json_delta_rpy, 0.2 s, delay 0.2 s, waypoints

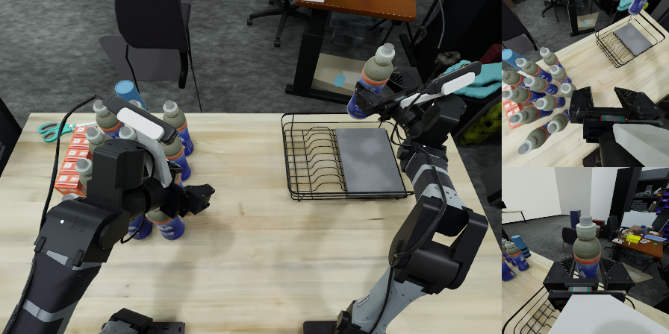R 568 -326 315, 89 46 1, 46 -89 3, 63. L 296 110 299, 63 -42 -66, -55 -84 1, 67. Camera -2 -5 848, 50 -2 -86, -1 -100 1

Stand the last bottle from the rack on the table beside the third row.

{"right": {"position": {"x": -18.1, "y": 64.1, "z": -14.7}, "rotation": {"roll": 0.9, "pitch": 1.6, "yaw": -0.2}, "grip": 0.25}, "left": {"position": {"x": 14.3, "y": -39.9, "z": -5.6}, "rotation": {"roll": 1.3, "pitch": 1.7, "yaw": -10.0}, "grip": 0.73}}
